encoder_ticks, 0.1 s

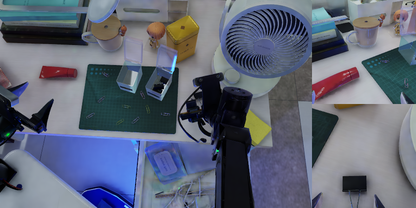R joints 19 127 87 -8 -22 -17, 495 -47 34, 43 54 -72, 75 -66 -5, 51. L joints 1 2 0 -10 -3 2, 233 312 115, 97 6 -24, 5 -100 -2, 88. Camera 219 -117 735, 26 23 -94, 57 -82 -5
2269,3497,3035,1960,1803,1850,51,2060,2074,2051,1930,2014,2067,88

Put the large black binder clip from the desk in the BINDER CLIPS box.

2270,3497,3036,1962,1806,1855,50,2060,2074,2051,1930,2014,2067,88
